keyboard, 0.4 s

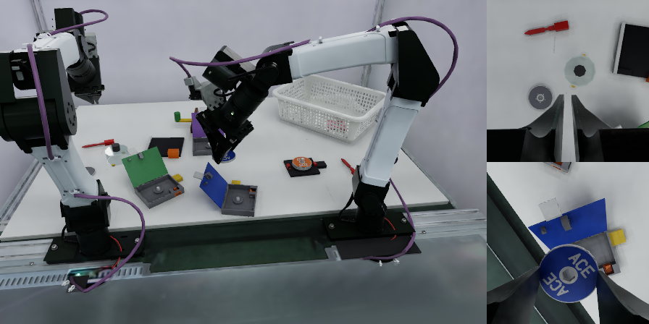R -46 446 702, -51 81 29, 50 1 87, 55. L -393 389 874, -16 64 75, 98 0 21, 12. Camera 607, 0 56 83, 100 0 0

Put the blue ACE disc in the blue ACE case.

R> d23 f51 w2 i1 q2 j1 x40
